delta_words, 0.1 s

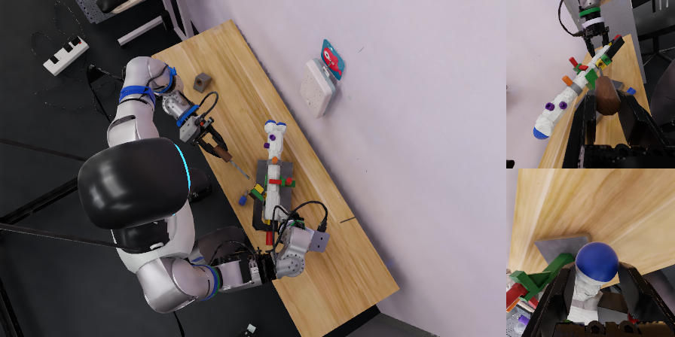R 95 976 125, -1 93 37, -32 35 -88, 45. L -82 910 303, 71 20 -68, -68 48 -56, 22. Camera 1067, 0 96 27, 100 0 0

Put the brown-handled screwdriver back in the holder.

R right 3 down 1 near 7 tipnear 1 cw 1 close 45 L close 22
